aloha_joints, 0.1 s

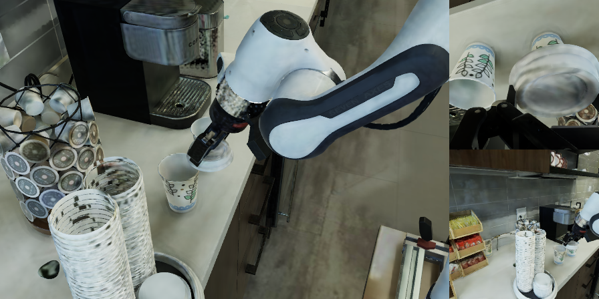R joints 10 -18 -17 -149 -13 157 12, 516 -60 173, 42 -6 -91, 16 99 1, 81. Camera 206 526 763, 32 -68 -66, -91 -42 0
[0.173, -0.321, -0.301, -2.601, -0.232, 2.742, 0.206, 0.92]

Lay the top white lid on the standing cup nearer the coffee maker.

[0.182, -0.236, -0.369, -2.515, -0.175, 2.739, 0.118, 0.80]
